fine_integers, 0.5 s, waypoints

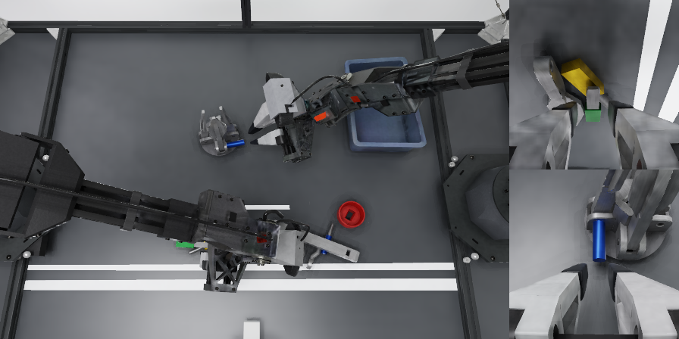R 136 -6 51, -10 75 -65, 97 21 10, 15. L -71 82 28, 5 50 -87, -100 7 -1, 23. Camera -130 -14 704, 29 1 -96, 0 -100 -1
13638,-633,5053,-14740,-19197,-7893,1491,-7105,8168,2795,-18473,19858,4824,2272

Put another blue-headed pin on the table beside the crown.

13672,-601,5163,-14755,-19278,-7840,1362,-7106,8568,1795,-18445,19833,4735,2222
